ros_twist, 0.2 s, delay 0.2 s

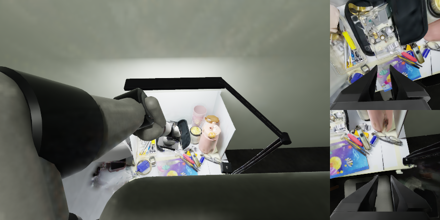R 279 -201 101, 53 -6 -85, -11 -99 0, 30. L 477 21 115, 23 -8 -97, -29 -96 1, 30. Base. Camera 64 58 837, 69 -2 -73, -3 -100 0

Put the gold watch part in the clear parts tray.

right_twist: {linear: {x: -0.003, y: 0.001, z: -0.018}, angular: {x: 0.01, y: 0.02, z: 0.00}}
right_gripper: {position: 0.032}
left_twist: {linear: {x: -0.009, y: 0.003, z: -0.010}, angular: {x: 0.01, y: 0.00, z: -0.01}}
left_gripper: {position: 0.032}
cmd_vel: {linear: {x: 0.000, y: 0.000}, angular: {z: 0.00}}
